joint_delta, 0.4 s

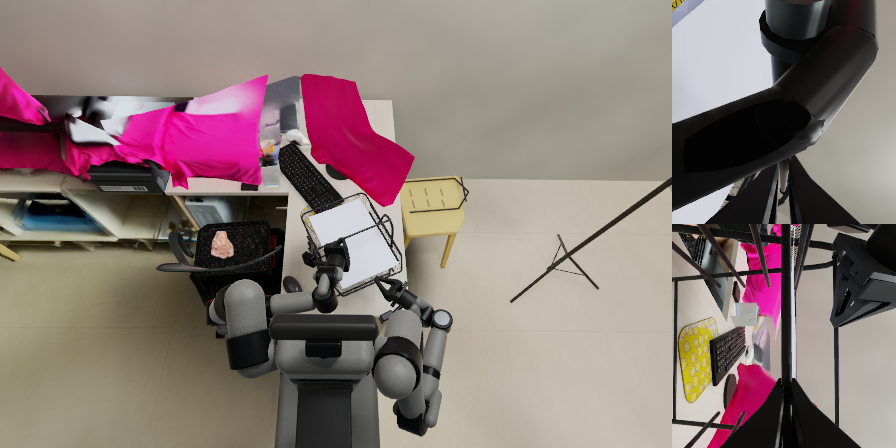R joints 46 21 34 -129 -74 -75 14, 277 -162 219, 59 81 1, 0 -1 100, 4. L joints -17 30 -81 -134 119 -77 7, 382 -41 295, 92 -20 -34, 37 19 91, 6. Camera -143 -11 1314, 50 -1 -87, 1 -100 1

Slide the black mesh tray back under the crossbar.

R502503505500498495509496 L500500500500500500500494
